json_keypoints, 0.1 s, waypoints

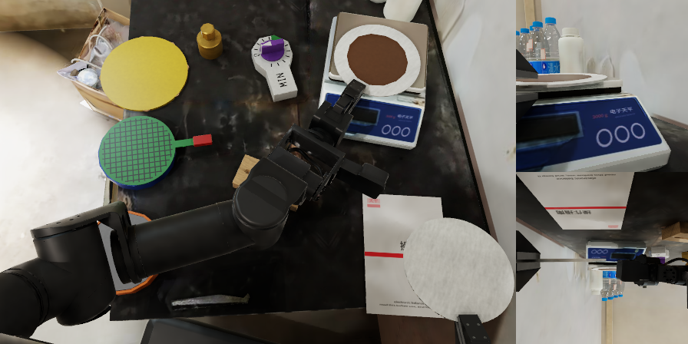R 230 -334 112, 96 25 -16, 15 4 99, 3. L 581 -121 81, 93 -33 -16, -15 5 -99, 15. Camera 155 -53 719, 35 9 -93, 25 -97 0
{"right": {"points": [115.3, -364.2, 130.5, 228.2, -334.6, 100.4, 231.7, -333.8, 122.9]}, "left": {"points": [469.5, -82.0, 100.0, 578.8, -120.5, 64.2, 583.9, -122.3, 98.6]}}

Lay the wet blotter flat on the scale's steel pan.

{"right": {"points": [115.3, -364.3, 130.2, 228.5, -335.1, 101.6, 231.6, -334.4, 121.4]}, "left": {"points": [463.5, -78.1, 99.7, 572.7, -116.9, 63.8, 577.8, -118.7, 99.0]}}
